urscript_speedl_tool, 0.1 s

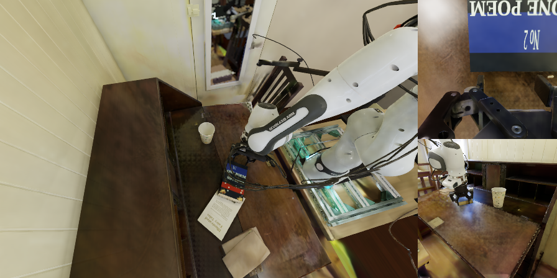R 172 734 310, -15 95 -26, -94 -6 33, 67. Camera 746, 1 85 52, 100 -1 0

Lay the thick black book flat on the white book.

speedl(in_tool([0.051, -0.003, -0.020, 0.03, -0.01, 0.06]), a=5)
rq_move(64)
